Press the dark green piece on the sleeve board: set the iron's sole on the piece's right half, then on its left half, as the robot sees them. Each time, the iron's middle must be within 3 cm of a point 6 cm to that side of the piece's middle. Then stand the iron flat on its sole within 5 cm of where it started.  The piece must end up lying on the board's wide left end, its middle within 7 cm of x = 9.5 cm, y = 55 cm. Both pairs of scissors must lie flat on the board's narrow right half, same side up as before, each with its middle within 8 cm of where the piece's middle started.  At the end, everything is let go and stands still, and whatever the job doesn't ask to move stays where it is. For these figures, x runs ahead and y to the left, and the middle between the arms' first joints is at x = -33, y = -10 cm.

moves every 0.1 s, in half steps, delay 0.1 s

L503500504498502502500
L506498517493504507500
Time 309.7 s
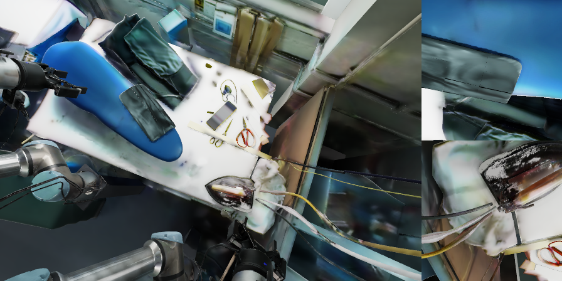C576 R532643224530587539422499562087 L389647337528588538420499561088

L515498538486510512500
L523500565478516517500
L528506599468522519500
L527518634460528518500
L521534667453530512500
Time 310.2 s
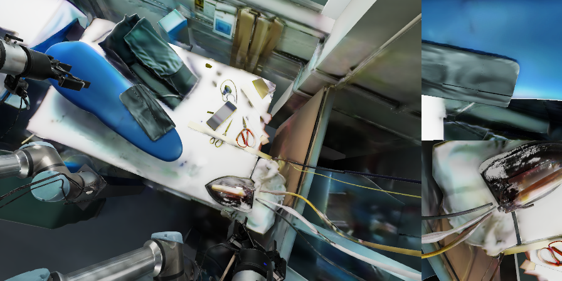C576 R532643224530587539422499562087 L391647344524593529424499565088

L507552695450530505500
L487568712449530495500
L468580718452526486500
L452586707457522480500
L446582681467516478500
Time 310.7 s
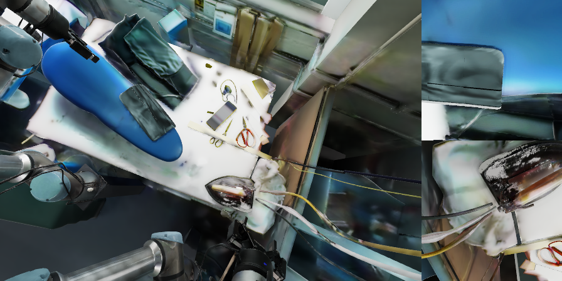C576 R532643224530587539422499562087 L392654372524597501435515575088

L450568638475510481500
L464548592486506486500
L477528554491504491500
L488516528495502497500
L494506513
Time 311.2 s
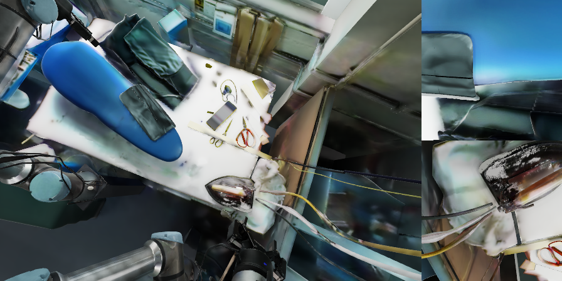C576 R532643224530587539422499562087 L386663391532594487442530575088

L497504506
L499502504
hold
hold
hold
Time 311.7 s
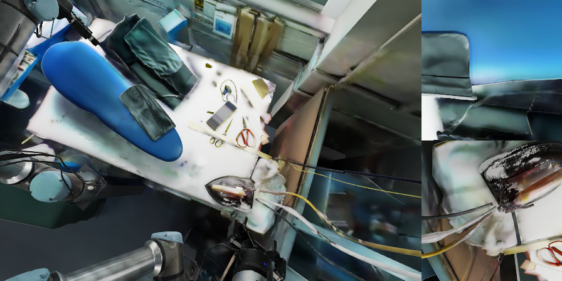C576 R532643224530587539422499562087 L385664392532594486442531575088

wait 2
R502502500
R506510501498504502500
R513522504499510506500
R519540507497518510500
R526556511496524515500
R532572514495532519500
R535588519493538519500
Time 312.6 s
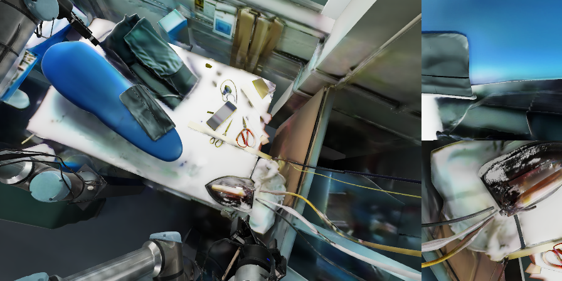C576 R534647225529589536426497567087 L385664393532594486442531575088

R538602525493544521500
R539614531491550519500
R535624536491556519500
R532632540488560518500
R526638545488562514500
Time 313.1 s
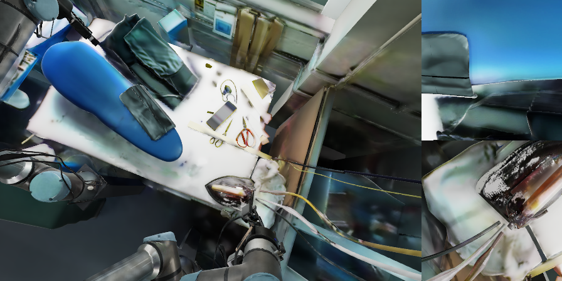C576 R540662229526593526444493582087 L385664392532594486442531575088

R521642548487564510500
R513644551489564506500
R505642550490564501500
R497638549492562497500
R490632548491560495500
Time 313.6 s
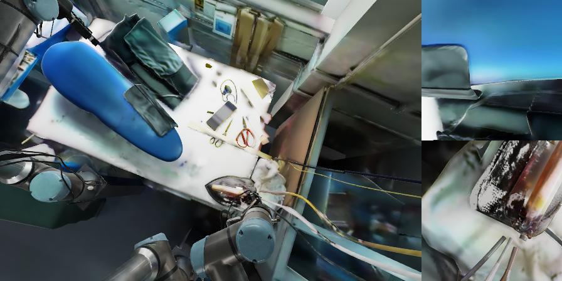C576 R543684236527596511474496596087 L385664392532594486442531575088

R484624545493556491500
R481614539495554491500
R479602535496548488500
R478590529498542488500
R479574525498536488500
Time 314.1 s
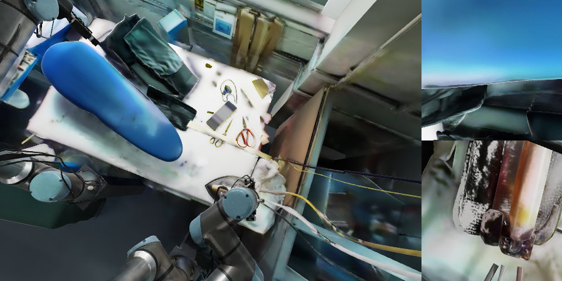C576 R541702242532595499502500600087 L385664392532594486442531575088

R480560519501528490500
R486542512501520492500
R489528508501514494500
R495516505499508496500
R496508503
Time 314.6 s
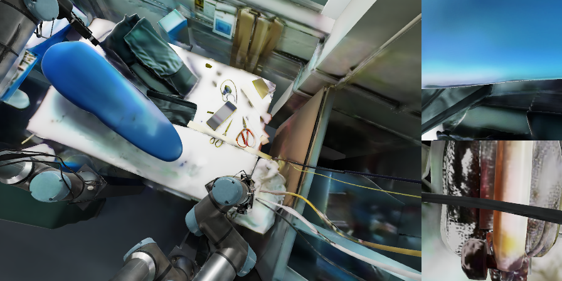C576 R538710245536593494516500599087 L385664392532594486442531575088

R498504502
hold
hold
hold
hold
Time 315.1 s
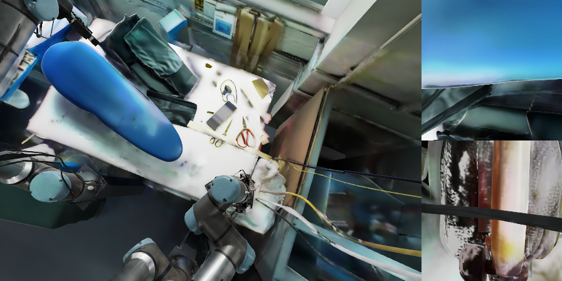C576 R538711245537593493517500598087 L385664392532594486442531575088

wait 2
L502502500500502500500
L512506498502508500500
L526514496504518499500
L545524492506530499500
L563536489508544499500
L580548483510556499500
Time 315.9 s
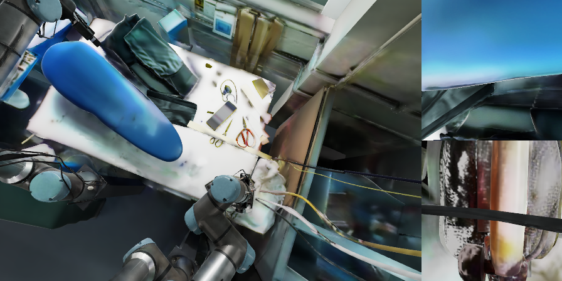C576 R538711245537593493518500598087 L388665392531594486447530579088

L598558478514568498500
L613568470516580498500
L628576464516590496500
L639582455516600496500
L648588445515608494500
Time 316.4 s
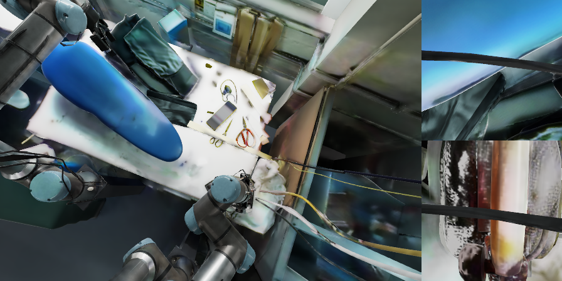C576 R538711245537593493517500598087 L403673389526595482480524595088

L655594436517614494500
L657598426517620492500
L660602415515624492500
L659602405515626490500
L655604398513626490500
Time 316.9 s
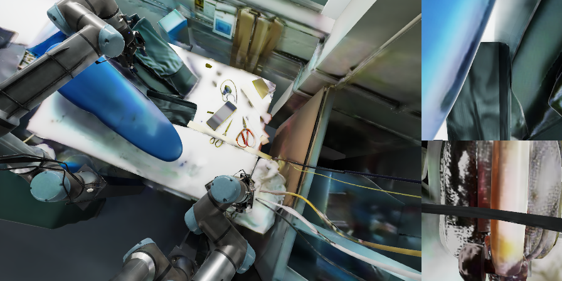C576 R538711245537593493517500598087 L426687379517596477538515591088

L650602390511626490500
L644602385509626489500
L635600382509624489500
L627596382507620489500
L615592381505614489500
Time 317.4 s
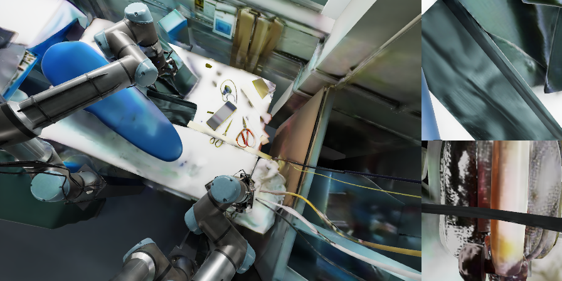C576 R538711245537593493517500598087 L449702363506597475587507549088

L603586385503608492500
L592578388503598492500
L579570396501590494500
L568562408501578494500
L554554420501566496500
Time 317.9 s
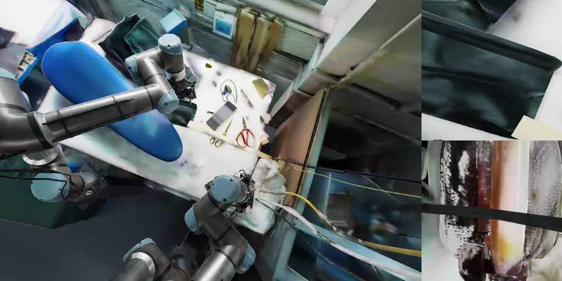C576 R538711245537593493517500598087 L464714346497597476600502497088

L542544436499552496500
L530532453500538498500
L518520471500524498500
L510512483500514500500
L505508491500508500500
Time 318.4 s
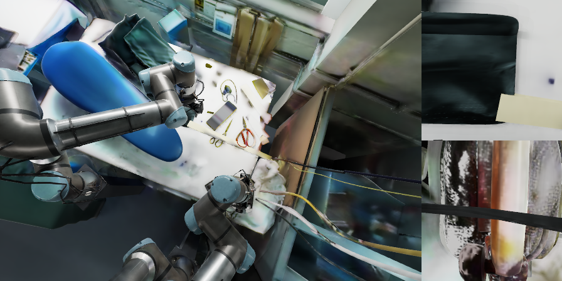C576 R538711245537593493517500598087 L470720337493597477596500471088

L501506496
L500504498
hold
hold
hold
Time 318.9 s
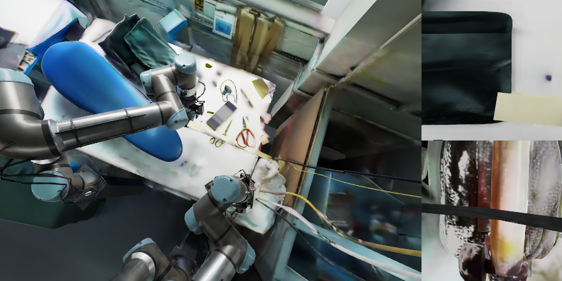C576 R538711245537593493517500598087 L471721337492597477595500468088

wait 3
L503510504504498497460
L507520509508498497460
L510530513512498496460
L510526513510498497490
L510530513512498496460
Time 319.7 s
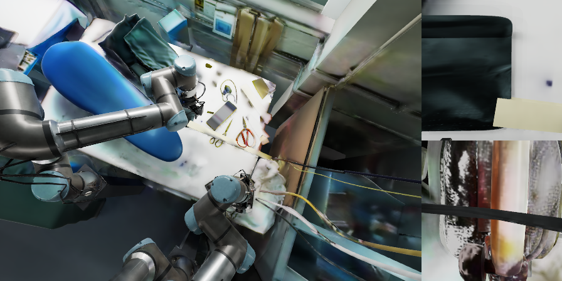C576 R538711245537593493517500598087 L471723337493598480595500469070

L512534514514498496474
L512538516516498496488
L515540518516498496489
L515542518516498496494
L515542518515498494500
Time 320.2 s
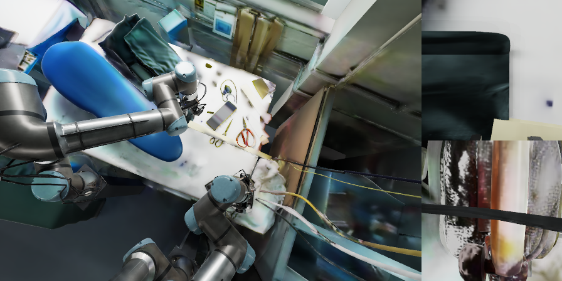C576 R538711245537593493517500598087 L473728340495599486595500470037

L512534514512498496500
L510532513512498496500
L508532511510498497500
L507532509510500497500
L507532509510500497500
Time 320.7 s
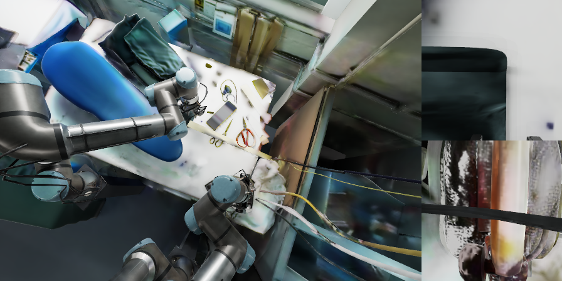C576 R538711245537593493517500598087 L475734342498600493596500470036

L507530509508500497500
L507526507508498497500
L505524507506498497500
L505522505506498497500
L505520505
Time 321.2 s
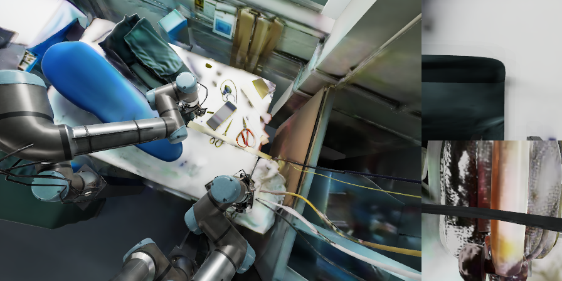C576 R538711245537593493517500598087 L476738343499600497596500471036

L505518505506500499500
L505516505
L503512504
L502512502
L500510502
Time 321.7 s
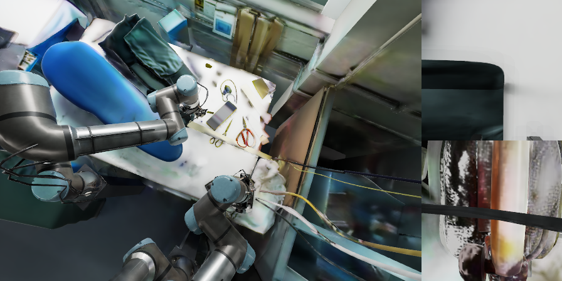C576 R538711245537593493517500598087 L476741344500600500596500471036

L500510502
L500510502
L500510500
L500510500
L500508500
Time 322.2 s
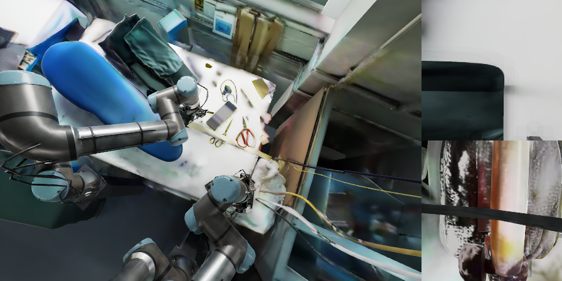C576 R538711245537593493517500598087 L476742344500600500596500471036

L500508500
L500508500
L500508500
L500508500
L502508502
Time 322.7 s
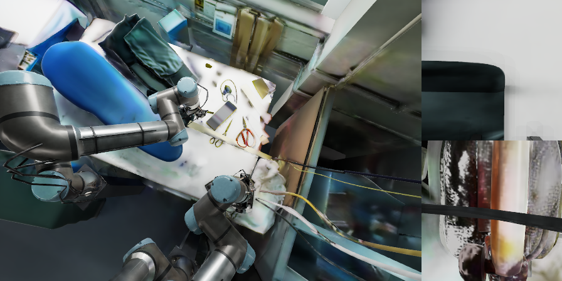C576 R538711245537593493517500598087 L476744344500600500596500471036

L502508502
L502508502
L500506502
hold
hold
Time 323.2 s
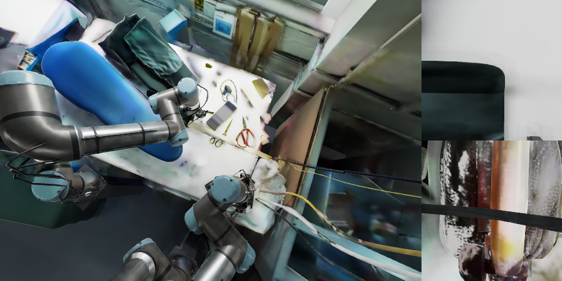C576 R538711245537593493517500598087 L476745344500600500596500471036

hold
hold
L500502500500500500464
L500502500500500500464
L500500500500500500464
hold
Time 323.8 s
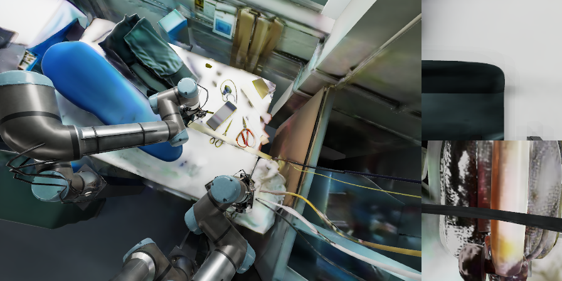C576 R538711245537593493517500598087 L477745344500600500596500471032

L498496498500500500473
L492492499500500500488
L494480499500500500490
L496468499500500500490
L500458500500500500490
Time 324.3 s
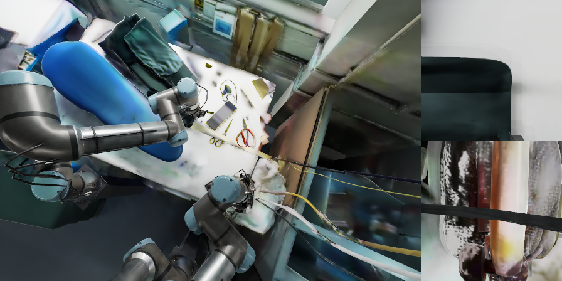C576 R538711245537593493517500598087 L476744344500600500596500471010

L502452500
L506448501
L506446501
L506444501
L506446501
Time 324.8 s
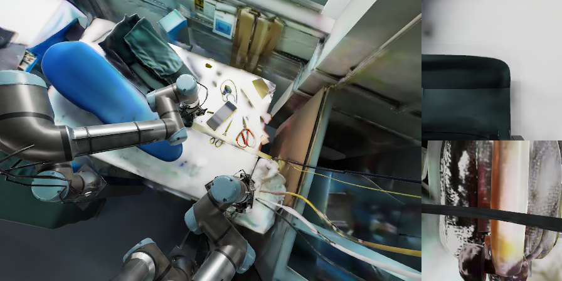C576 R538711245537593493517500598087 L476738344499600500596501471010

L506446499
L506446499
L506454499
L504466499
L504476501
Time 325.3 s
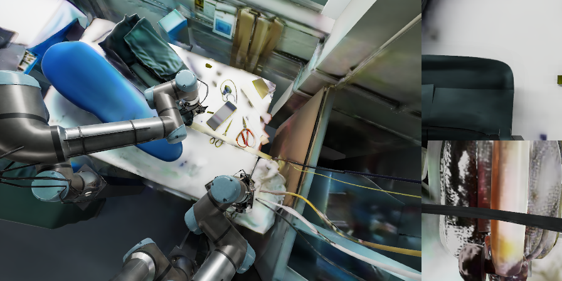C576 R538711245537593493517500598087 L477731344499600500596501471010

L502484502
L502490502
L502492502
L502492502
L502494502
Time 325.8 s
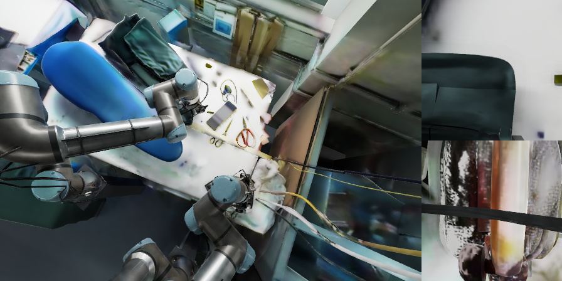C576 R538711245537593493517500598087 L477729344500600500596500471010

L500494500
L500498500
hold
hold
hold
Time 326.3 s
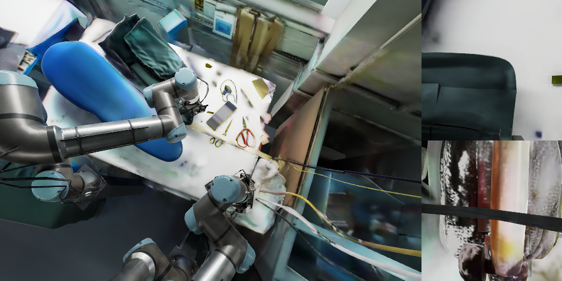C576 R538711245537593493517500598087 L477728344500600500596500471010

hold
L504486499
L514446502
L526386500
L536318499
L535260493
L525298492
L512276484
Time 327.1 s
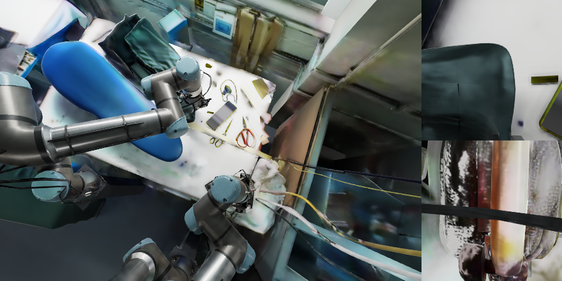C576 R538711245537593493517500598087 L481710344500600500596500471010

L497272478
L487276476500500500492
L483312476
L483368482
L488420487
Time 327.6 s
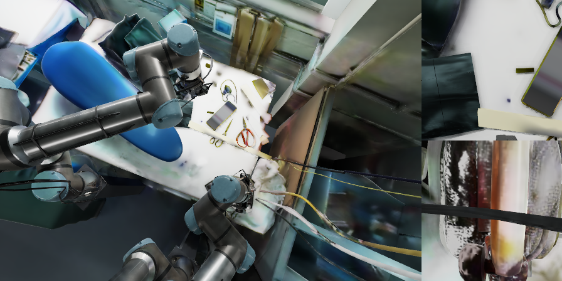C576 R538711245537593493517500598087 L481678341500600500596500471000

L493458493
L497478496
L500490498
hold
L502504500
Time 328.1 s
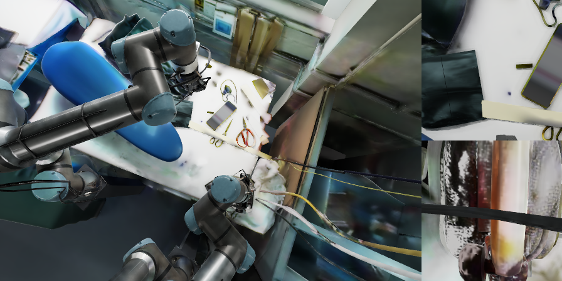C576 R538711245537593493517500598087 L480669340500600500596500471000

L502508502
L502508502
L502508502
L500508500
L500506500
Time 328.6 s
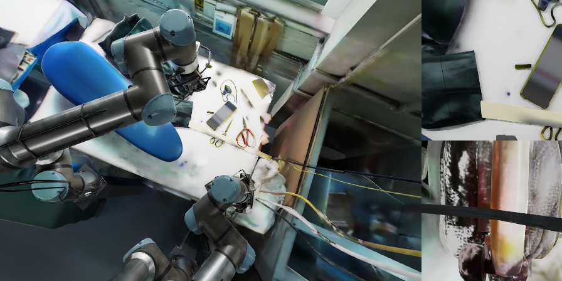C576 R538711245537593493517500598087 L480669340500600500596500471000

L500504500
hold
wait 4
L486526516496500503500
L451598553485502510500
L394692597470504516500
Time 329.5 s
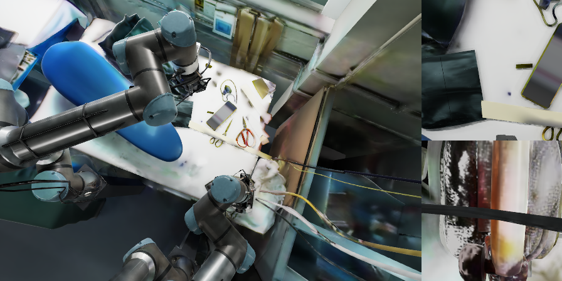C576 R538711245537593493517500598087 L479671341499600500596501471000

L399680589472504516500
L347744608458504518500
L375688578467502513500
L334728581457502512500
L368672556467500507500
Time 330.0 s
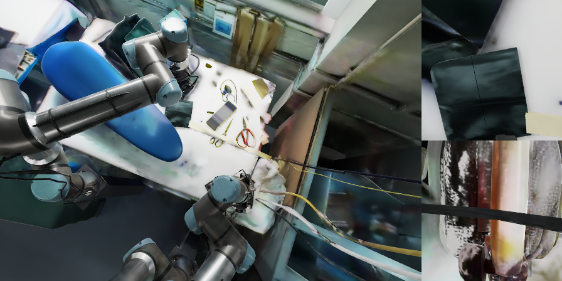C576 R538711245537593493517500598087 L463699354491598484595504469000

L346686552462500505500
L362658537468498502500
L394618525476498501500
L429578514484498500500
L460544505490500499500
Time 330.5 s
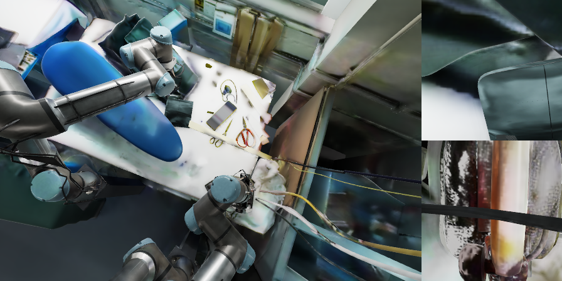C576 R538711245537593493517500598087 L443724362488594467595501469000

L480522503
L490512501
L496506501
L498504500
hold
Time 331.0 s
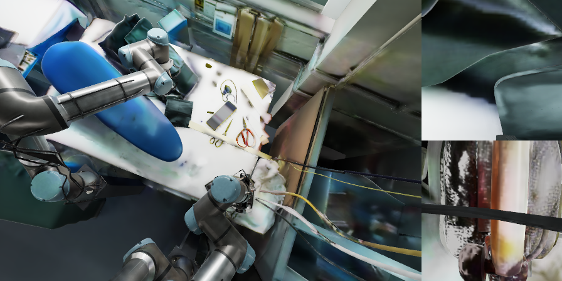C576 R538711245537593493517500598087 L439729362488593464595500468000

hold
hold
hold
L499508494502500502536
L499520490502500502536
L498528488502500502536
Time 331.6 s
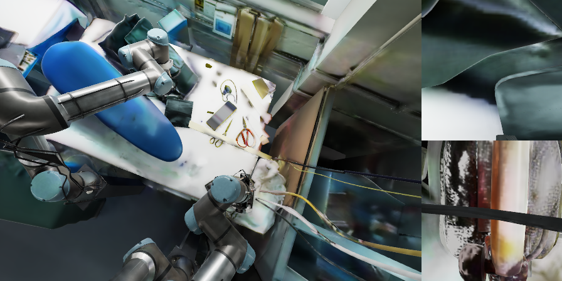C576 R538711245537593493517500598087 L439729362488593464595500468000

L498524488500500500536
L498526488500500500526
L498526488500500500511
L498528488
L498526488
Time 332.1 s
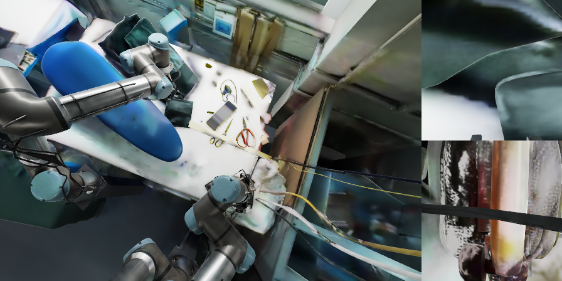C576 R538711245537593493517500598087 L438733361488593465595500468036

L499526490
L499524490
L499522492
L499520492
L499518492
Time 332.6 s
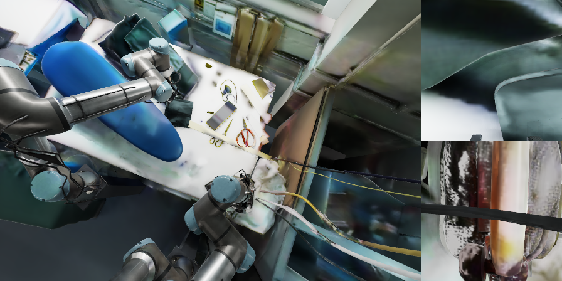C576 R538711245537593493517500598087 L438737359488593465595500468036

L499516492
L499514494
L499512494
L499510494
L499510496
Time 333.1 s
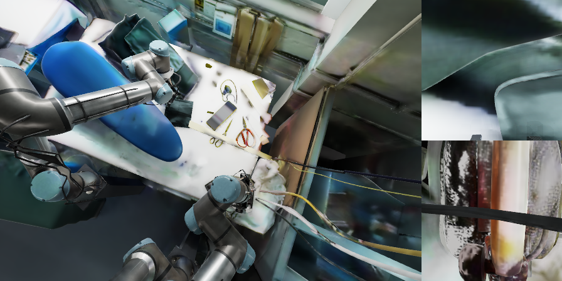C576 R538711245537593493517500598087 L438739358488593465595500468036

L499508496
L499508496
L499508496
L499508496
L499508496
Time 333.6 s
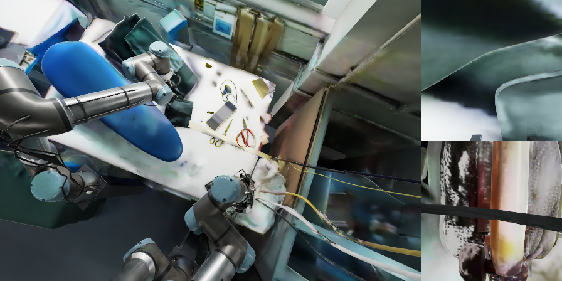C576 R538711245537593493517500598087 L438740358488593465595500468036

L499508496
L499508496
L501508496
L501508496
L501508496
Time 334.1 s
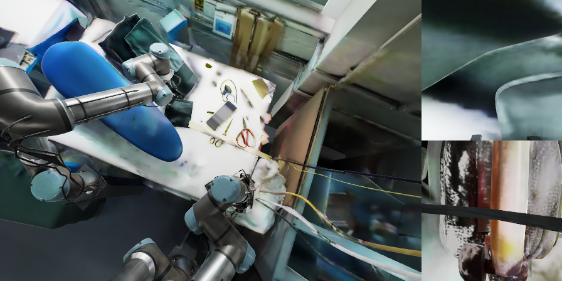C576 R538711245537593493517500598087 L437742358488593465595500468036

L499506496
L499504496
L500504498
hold
hold
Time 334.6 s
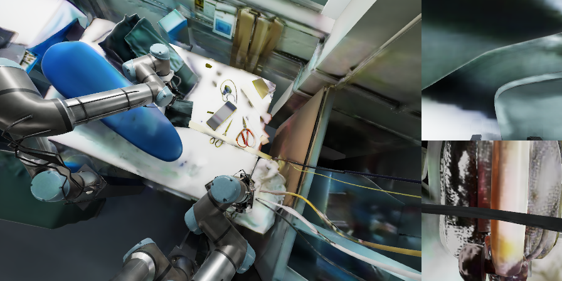C576 R538711245537593493517500598087 L437742357488593465595500468036

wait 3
L500500498500500500464
L500498498500500500464
L500498500500500500464
hold
L498498502500500500473
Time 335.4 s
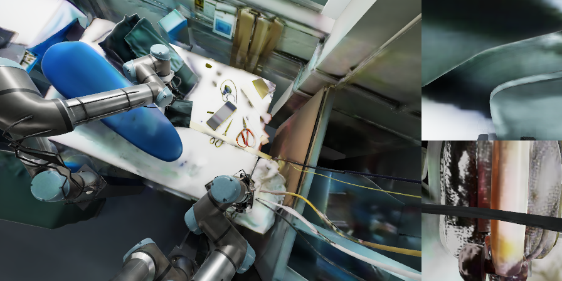C576 R538711245537593493517500598087 L438743357488593464595500468020

L500496502500500500488
L502486502500500500488
L506474503500500500488
L509464505
L513456504
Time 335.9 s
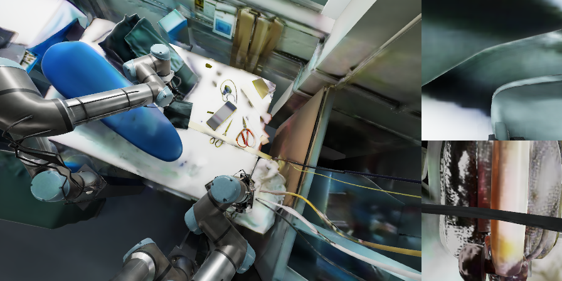C576 R538711245537593493517500598087 L438742357488593464595500468010

L515452506502500498491
L517450504502500498491
L517448504502500498491
L517448504
L515448504
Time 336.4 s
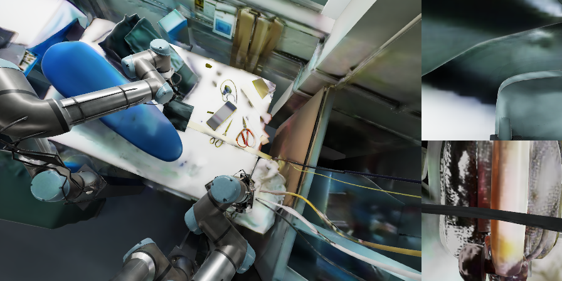C576 R538711245537593493517500598087 L439735357488593464595500468009

L515448506
L513454504
L511466505
L508476503
L506486501
